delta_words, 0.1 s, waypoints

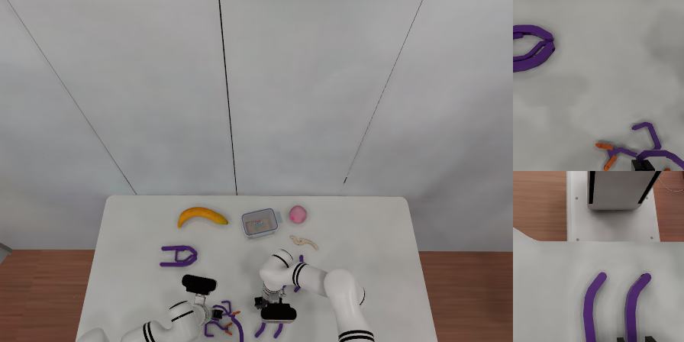R 47 1293 224, -6 99 -16, -100 -6 -1, 26. L -129 1274 213, 11 97 22, 98 -7 -20, 5. Camera 1351, 1 87 50, 100 -1 0

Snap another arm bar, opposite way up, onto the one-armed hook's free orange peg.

R left 5 down 7 near 6 tipnear 3 cw 1 tipright 3 close 1 L left 3 down 3 away 5 tipaway 2 cw 2 tipleft 3 close 5
